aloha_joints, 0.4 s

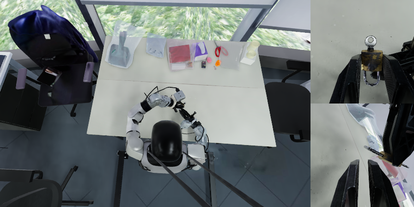R joints 5 -9 -17 -6 -28 -48 40, 259 -108 90, 75 65 -7, 42 -40 82, 11. L joints -76 21 -41 8 -79 71 4, 282 -107 124, 12 -73 -67, -88 -39 26, 24. Camera -28 51 1042, 32 1 -95, 4 -100 1
[-1.319, 0.366, -0.709, 0.137, -1.385, 1.231, 0.078, 0.29, 0.095, -0.162, -0.305, -0.101, -0.489, -0.844, 0.691, 0.13]

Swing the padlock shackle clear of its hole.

[-1.319, 0.367, -0.709, 0.137, -1.386, 1.231, 0.076, 0.11, 0.115, -0.132, -0.295, -0.174, -0.498, -0.799, 0.710, 0.00]
